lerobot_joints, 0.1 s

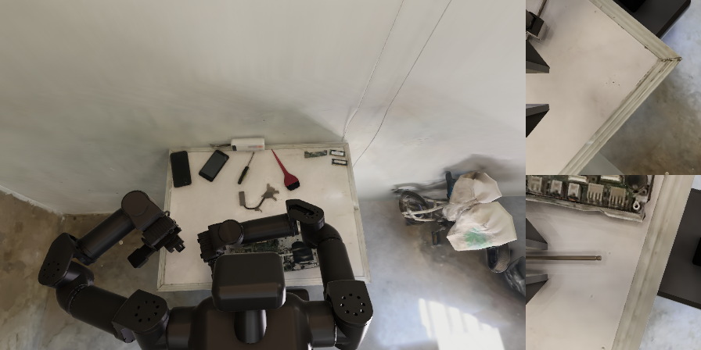R joints -62 0 98 -94 33 -9 82, 228 154 14, 0 6 -100, -29 96 5, 24. L joints -59 68 -66 -120 -24 -89 -79, 259 275 125, 0 1 -100, 75 66 0, 30. Camera 47 -40 1247, 38 0 -92, -4 -100 -1
{"right_j1.pos": -61.7, "right_j2.pos": -0.2, "right_j3.pos": 97.8, "right_j4.pos": -94.5, "right_j5.pos": 32.7, "right_j6.pos": -8.8, "right_j7.pos": 82.3, "right_grip.pos": 22, "left_j1.pos": -59.0, "left_j2.pos": 67.7, "left_j3.pos": -66.2, "left_j4.pos": -119.8, "left_j5.pos": -24.3, "left_j6.pos": -89.4, "left_j7.pos": -79.2, "left_grip.pos": 29}

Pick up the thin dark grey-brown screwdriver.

{"right_j1.pos": -61.9, "right_j2.pos": -0.4, "right_j3.pos": 97.5, "right_j4.pos": -95.3, "right_j5.pos": 32.5, "right_j6.pos": -8.5, "right_j7.pos": 82.9, "right_grip.pos": 20, "left_j1.pos": -59.0, "left_j2.pos": 67.7, "left_j3.pos": -66.2, "left_j4.pos": -119.8, "left_j5.pos": -24.3, "left_j6.pos": -89.4, "left_j7.pos": -79.2, "left_grip.pos": 28}
